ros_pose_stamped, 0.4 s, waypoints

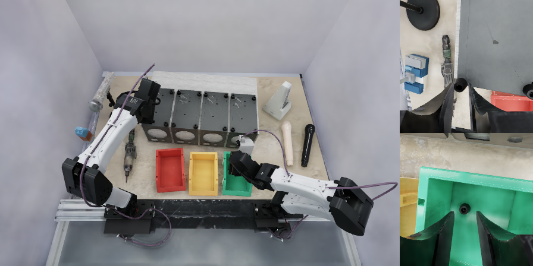R 184 -134 52, 65 20 -73, 10 -98 -17, 31. L 325 247 216, 55 22 -81, 0 -97 -26, 17. Camera -143 22 970, 47 -1 -88, 0 -100 1
right_pose: {position: {x: 0.1838, y: -0.1336, z: 0.0515}, orientation: {x: -0.930, y: -0.015, z: -0.353, w: 0.099}}
right_gripper: {position: 0.0312}
left_pose: {position: {x: 0.3251, y: 0.2465, z: 0.2158}, orientation: {x: -0.949, y: 0.039, z: -0.285, w: 0.125}}
left_gripper: {position: 0.0167}

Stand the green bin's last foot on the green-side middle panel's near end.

right_pose: {position: {x: 0.1845, y: -0.1300, z: 0.0402}, orientation: {x: -0.931, y: -0.016, z: -0.350, w: 0.097}}
right_gripper: {position: 0.0310}
left_pose: {position: {x: 0.3266, y: 0.2457, z: 0.2105}, orientation: {x: -0.949, y: 0.037, z: -0.285, w: 0.126}}
left_gripper: {position: 0.0113}
